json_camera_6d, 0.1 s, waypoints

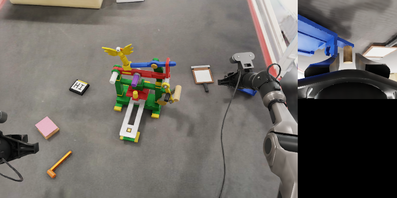R 323 -84 960, -16 -10 98, -97 18 -14, 30. L -331 102 612, -1 -12 99, -100 1 -1, 31. Camera 795, 0 -56 -83
{"right": {"position": [0.323, -0.084, 0.960], "rotation": [0.163, 0.978, 0.131, -0.974, 0.181, -0.140], "gripper": 0.030}, "left": {"position": [-0.331, 0.102, 0.612], "rotation": [0.007, 0.993, 0.119, -1.000, 0.008, -0.012], "gripper": 0.031}}

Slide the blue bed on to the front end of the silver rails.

{"right": {"position": [0.321, -0.086, 0.958], "rotation": [0.167, 0.976, 0.136, -0.972, 0.186, -0.141], "gripper": 0.029}, "left": {"position": [-0.330, 0.101, 0.611], "rotation": [0.007, 0.993, 0.117, -1.000, 0.009, -0.011], "gripper": 0.031}}
